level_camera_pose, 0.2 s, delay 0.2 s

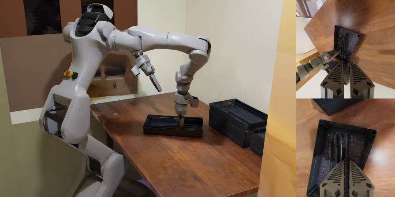R 188 855 1832, -3 99 17, 13 17 -98, 19. L 70 673 2009, 51 77 -38, -9 49 87, 22. Base. Camera 888, 0 34 94, 100 0 0
R547714708497599517513517402019 L518668752551577462491549587022 B500500500

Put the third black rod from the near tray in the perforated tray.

R546693702497599515514516402020 L518668752551577462491549587023
